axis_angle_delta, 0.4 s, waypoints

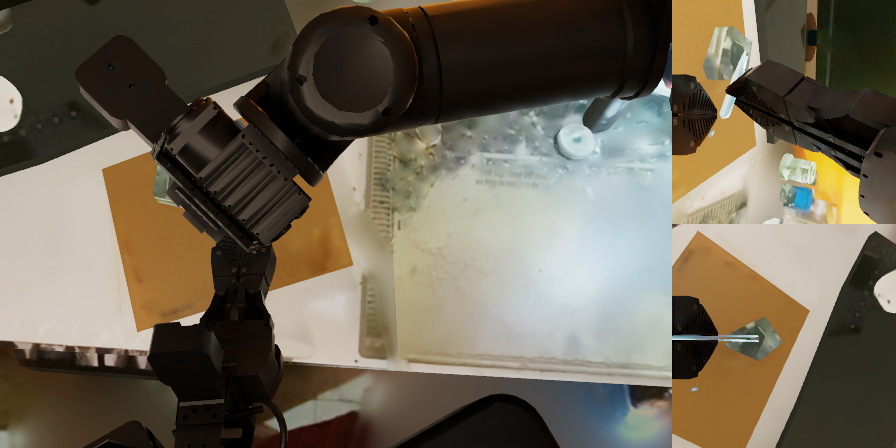R 437 18 71, 29 11 -95, 36 -93 0, 4. L 412 1 30, 83 -44 -34, -43 -90 12, 0. Camera 174 23 750, 27 -14 -95, -46 -89 0

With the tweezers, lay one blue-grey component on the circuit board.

right position: 0.1 0.1 -0.1; rotation: -0.49 -0.14 -0.86 0.4; gripper: 0.0
left position: 0.1 0.0 0.1; rotation: 0.19 -0.97 0.14 0.1
